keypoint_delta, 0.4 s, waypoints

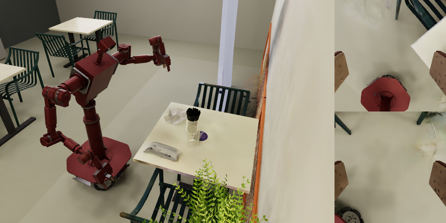R -425 1483 1232, 37 91 -18, -44 1 -90, 74. L -6 964 2103, 19 98 10, 48 0 -88, 74. Base. Head 0 44. Camera 1266, 0 56 83, 100 0 0

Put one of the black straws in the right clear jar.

R500500500500500500500500500 L500500500 B519495478 E500499
